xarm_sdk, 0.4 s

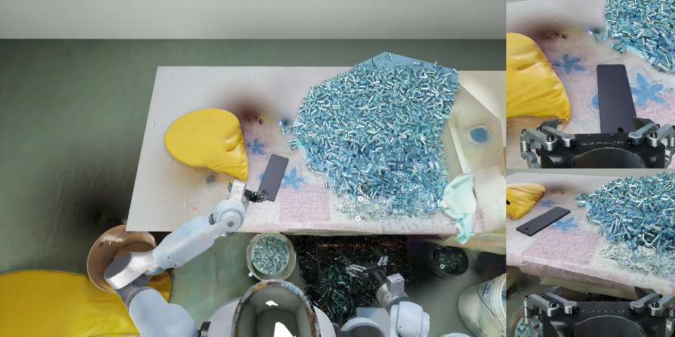R 296 -318 108, 77 23 -59, 27 -96 -2, 103. L 542 56 106, 66 -22 -72, -31 -95 0, 103. Camera 32 25 1272, 45 2 -89, 2 -100 -1
right.set_servo_cartesian([296.1, -318.3, 108.3, -177.6, -53.6, 13.8])
right.set_gripper_position(850)
left.set_servo_cartesian([541.9, 56.2, 106.4, 179.8, -43.8, -17.9])
left.set_gripper_position(850)

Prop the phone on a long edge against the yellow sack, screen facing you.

left.set_servo_cartesian([617.5, -15.2, 65.3, 180.3, -40.6, -18.6])
